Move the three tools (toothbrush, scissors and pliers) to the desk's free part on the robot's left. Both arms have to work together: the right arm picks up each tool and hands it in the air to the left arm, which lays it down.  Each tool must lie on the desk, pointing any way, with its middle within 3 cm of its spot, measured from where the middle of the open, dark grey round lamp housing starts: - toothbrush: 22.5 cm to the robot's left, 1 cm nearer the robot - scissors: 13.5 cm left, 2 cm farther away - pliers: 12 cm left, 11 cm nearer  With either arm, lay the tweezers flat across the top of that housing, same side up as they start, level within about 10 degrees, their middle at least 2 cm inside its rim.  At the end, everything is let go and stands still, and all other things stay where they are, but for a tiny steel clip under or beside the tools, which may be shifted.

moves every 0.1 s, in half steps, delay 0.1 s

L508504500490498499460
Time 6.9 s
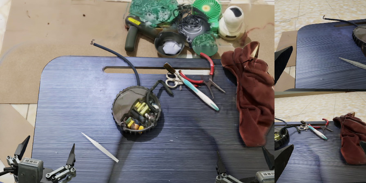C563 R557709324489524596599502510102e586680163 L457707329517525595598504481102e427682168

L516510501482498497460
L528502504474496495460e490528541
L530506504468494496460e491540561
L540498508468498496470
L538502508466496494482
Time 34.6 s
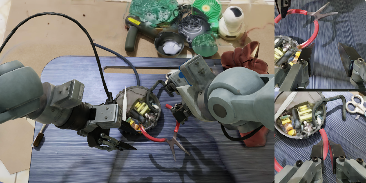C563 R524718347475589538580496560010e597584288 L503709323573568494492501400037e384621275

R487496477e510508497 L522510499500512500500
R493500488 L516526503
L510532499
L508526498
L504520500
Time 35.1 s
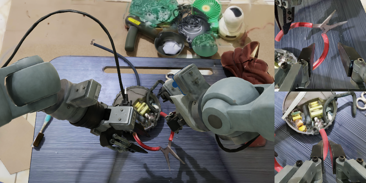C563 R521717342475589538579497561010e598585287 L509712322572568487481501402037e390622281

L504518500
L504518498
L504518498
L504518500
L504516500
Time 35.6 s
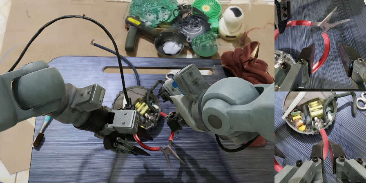C563 R521717342475589538579497561010e598585287 L511715321572568487481501402037e392624283

L500510500e500514498
L498506500e498512496
hold
L496502502
L496502502
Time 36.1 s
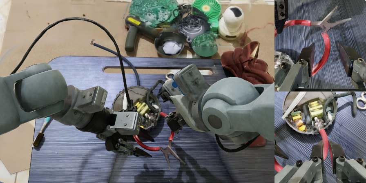C563 R521717342475589538579497561010e598585287 L512717321572568487481501402037e392626283

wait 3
L498502496500500500464
L498502494500500500464
L500500494500500500475
L502500492500502500490
R502500504 L502500494500502500490
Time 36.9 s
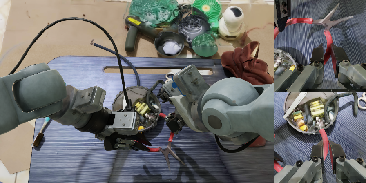C563 R520717341475589537579497561010e598585287 L511717321572568488482501402012e392626282

L502500494500502500490
L502500494
L502500494
L502500494
L502500494
L502500494
L502500494
R502500502500502500519 L502500496
R502500502500502500519 L502500496
R502500502500500500516
R498500498500498500505
R504478496 L476502505
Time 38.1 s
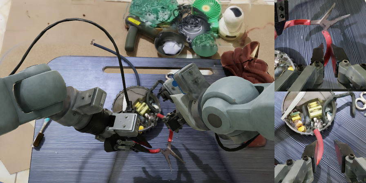C563 R521717342475589538580496560028e599585287 L511717320572569487481501402011e391626282

R510456493500496502500 L452502507
R519468515504486506500 L428512510
R528496537506478508500 L418520508
R524514533502478508500 L434514510
R522520541503478510500 L434514508500500500491
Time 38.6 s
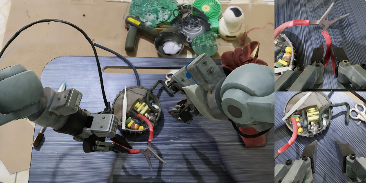C563 R524712347467587537571497570029e604584283 L498719320572568486480501402010e386625276

R523524547505476510500 L428514508
R526526545504480508500 L430516510e478514469
R524524545504480508500e511544509 L432516510500500502491e480516469
R525526549505476510500e509550514 L432512508
R523524547505480510500 L435510512
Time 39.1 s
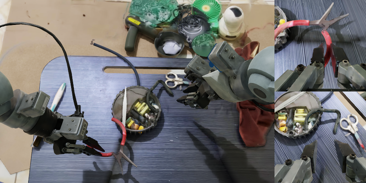C563 R529717358453582532554499584029e606591285 L482722320571568484477500403010e381626270

R522520545504482508500 L436516509
R516520537504480506500 L444518507
R518520535504484506500 L448518507500500500491
R513516527502488506500 L458514506
R509512518502492504500 L468510508
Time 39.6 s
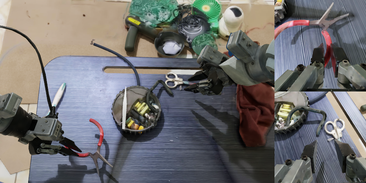C563 R534722368443578526540498592029e604601290 L468725321571568483477501403010e378627266

R503508514502492502500 L480514505
R501506510500490502500 L488518505
R503506510500492504500 L490520505
R503506510502494504500e500524504 L492516506
R502508506500494502500 L494516506
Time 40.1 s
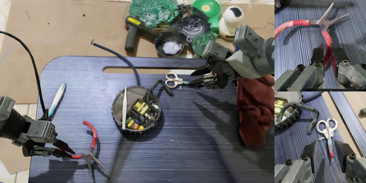C563 R536724373439576524534497594029e602606292 L465729321571568483477501403010e378628265

R500506506500494502500 L494516506
R500506508500494502500 L494514506
R496504500 L494508506
R496502498 L496504506
R494500494 L496502506
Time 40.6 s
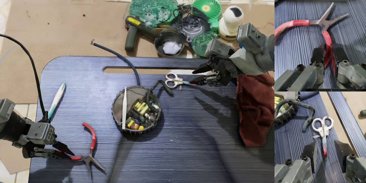C563 R538725375438575522530497595029e601609293 L464732321571568483477500403010e379629266

R494502492 L496502506
R494502492 L498500506
R494502492 L498500506
R494502492 L498500504
R494502492 L498500504
R494502492 L498500504
R494500494
R496500496
hold
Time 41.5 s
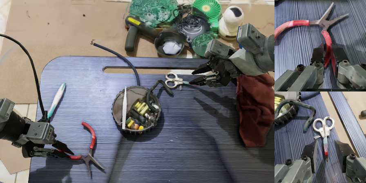C563 R537725375438575522530497595029e601610293 L464732321571568484477501403010e379629266

hold
R494518500500494500500 L500500502498500500518
R490536503500490500500 L500500502498500500518
R496544502 L502500500500500500515
R504538504 L500500498500500500505
R506520504 L500486498
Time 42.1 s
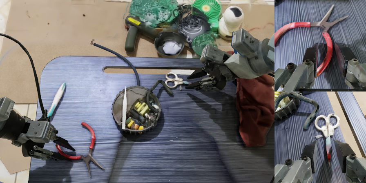C563 R535731374436575518525498597029e598615295 L464732322571568484478501403027e379629266

R502506504 L500474498
R502500504 L500470500
L502476498
L502480496
L502482496
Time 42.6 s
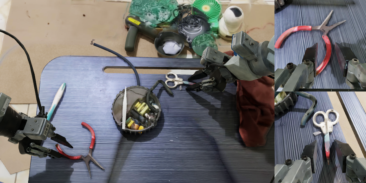C563 R536733374436575519526498597029e597617295 L463727322571568484478501402028e378627265

L502482498
L502482498
L502482498
L502490498
L502496498
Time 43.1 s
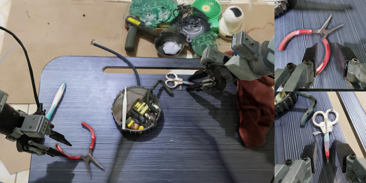C563 R536733375437575519526498597029e597617295 L463724322571568484478501402028e377626264

L502498498
L502498496
L502498498
L502498498
L502498498
L502498498
L502498498
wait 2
R500500500500500500471 L502500498500500500540
R500498500500500500471 L502500498500500500540
R500500500500500500482 L500500500500500500534
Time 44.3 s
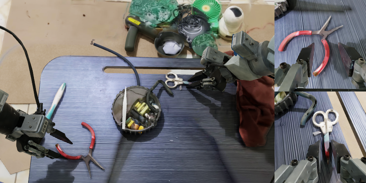C563 R536733375437575519526498597019e597617295 L463723322571568484478500403038e377626263

R500500500500500500494 L500500500500500500515
R500500500500500500494 L500500500500500500505
R500498500500500500494
R500472498 L514492505
R498446498 L531486510500498500500
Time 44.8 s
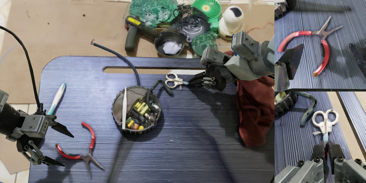C563 R536733374437575519526498597007e598615295 L463723322571568484478500403072e377626264

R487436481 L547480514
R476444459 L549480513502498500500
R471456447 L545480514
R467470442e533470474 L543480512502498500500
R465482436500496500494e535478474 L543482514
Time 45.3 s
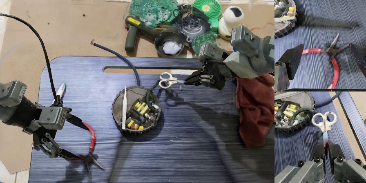C563 R532720368437575520526497596004e603604291 L474719325571569485480500402072e379625267

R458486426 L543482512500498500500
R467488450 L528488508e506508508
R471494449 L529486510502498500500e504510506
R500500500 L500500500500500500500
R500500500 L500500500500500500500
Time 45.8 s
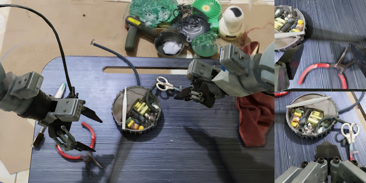C563 R525718356436575518524497597000e608600287 L482715328571569487481501402072e381626270

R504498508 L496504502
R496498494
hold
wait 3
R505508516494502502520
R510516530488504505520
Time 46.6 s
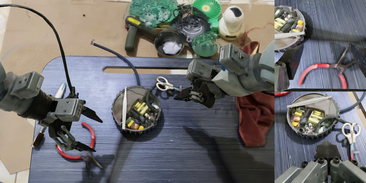C563 R525718356436575517524498597002e607601287 L481715328571569487482501402072e381626270

R516526541486504503516
R516524541486504503505
R514520539488504503500
R514518533490504503500
R509512522494502502500
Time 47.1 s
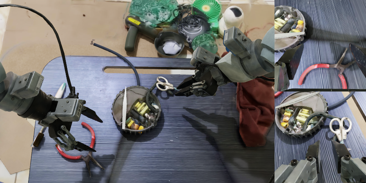C563 R527723364434574510527511596020e601609293 L481715328571569487482501402072e381626270

R507510518496502500500
R505508514496502500500
R503510514494502502500
R505510514494502502500
R507510514496502500500
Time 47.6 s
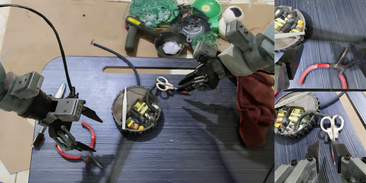C563 R528725367433574507528516595020e597614295 L481715328571569487482501402072e381626270

R505508514496500500500
R502506508
R502504504e502512500
Re508508498
hold
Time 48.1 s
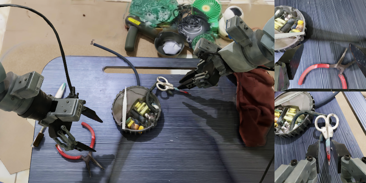C563 R529726370433574506528518594020e595618296 L481715328571569487482501402072e381626270

hold
R500504498
R500504498
hold
hold
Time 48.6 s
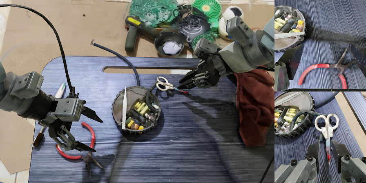C563 R529726369432574506528518594020e596618296 L481715328571569487482501402072e381626270

hold
R500506498
R498512498
R496516500
R496516500
R496512502
R498512502
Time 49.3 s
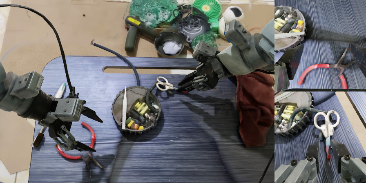C563 R529729369433574505528519594020e595620296 L481715328571569487482501402072e381626270

R496514502
R498512500
R498508500
R498506502
R498504502
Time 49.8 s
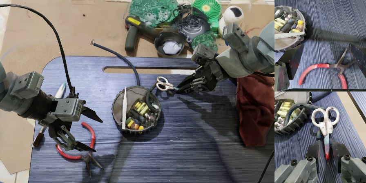C563 R528732369433574505528519594020e594622297 L481715328571569487482501402072e381626270

hold
hold
hold
hold
R498502500500500502480
R498502500500500500480
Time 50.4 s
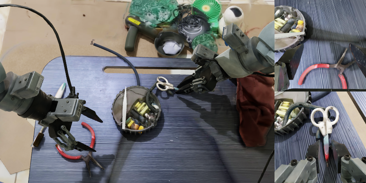C563 R528732369432573506528519594016e593623297 L481715328571569487482501402072e381626270

R498504500500500500489
R498502500500500500494
R500502498500500500494
R502502498500500500494
R502482498 L504498502
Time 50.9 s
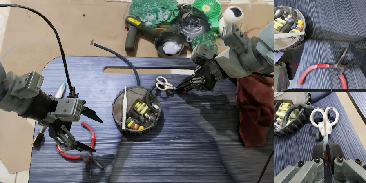C563 R528732370432573506528519594007e593623297 L481715328571569487482501402072e381626270

R502462498 L510496503
R493442486504500496494 L516492507500502500500
R484438471505500490494 L519488511
R480456465504498494494 L513490509
R473472453506498492494e533456478 L510492507502502500500
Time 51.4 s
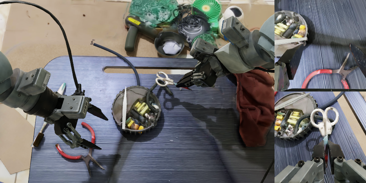C563 R526722367435576509529515594007e599612294 L485714329571569486481500402072e383626272

R475482441509500485494 L512492507
R467476448508496492494 L512492507
R463482442506496492494 L510492507500502500500
R471494439507500488494 L515490509
R471492445504496492494 L512492507
